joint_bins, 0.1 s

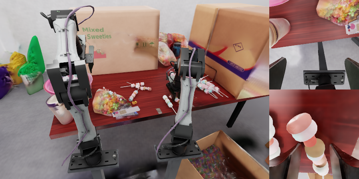R joints -18 117 82 -47 -5 -29, 358 -310 16, 16 4 -99, 19 -98 -1, 42. L joints 11 85 110 -88 5 11, 272 232 309, 47 0 -89, -2 -100 -1, 87. Camera -377 59 637, 81 -10 -58, -12 -99 0

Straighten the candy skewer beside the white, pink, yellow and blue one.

128 128 128 128 128 128 108 128 128 128 128 128 128 255
